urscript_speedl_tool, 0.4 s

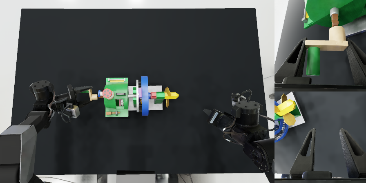R 267 678 13, -24 88 40, 86 38 -33, 34. L -197 749 94, 88 36 32, 1 66 -75, 54. Camera 853, 0 99 14, 100 0 0

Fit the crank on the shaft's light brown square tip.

speedl(in_tool([0.004, 0.069, -0.040, -0.02, 0.40, -0.57]), a=5) # right
rq_move(161) # right
speedl(in_tool([-0.001, 0.000, 0.000, 0.00, 0.00, 0.00]), a=5) # left
rq_move(222) # left
